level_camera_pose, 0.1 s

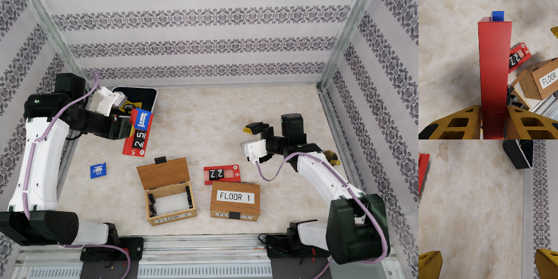R 113 731 482, -70 52 49, -15 -78 61, 71. L -255 590 434, 56 76 32, 79 -39 -47, 16. Camera 893, -2 83 56, 100 3 0
R528683371430552549485422561071 L436648359556576532579461453016

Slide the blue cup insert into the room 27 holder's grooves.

R533686370428553545482423561070 L439644355552577536577475442000
